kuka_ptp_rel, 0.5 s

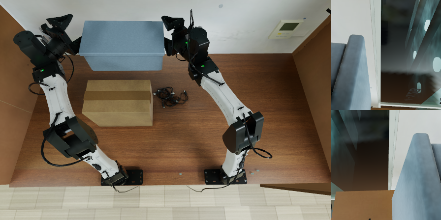R joints 24 114 107 5 -13 91, 545 38 409, 79 61 -3, -4 0 -100, 94. L joints 27 113 108 4 56 -91, 541 383 422, 89 -46 -1, 2 3 100, 94. Camera 6 44 902, 37 -1 -93, -1 -100 0

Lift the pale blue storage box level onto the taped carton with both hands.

R: PTP_REL {A1 3.77, A2 -10.09, A3 -13.99, A4 3.35, A5 1.48, A6 0.52}
L: PTP_REL {A1 3.00, A2 -9.68, A3 -13.73, A4 2.91, A5 6.38, A6 -0.37}
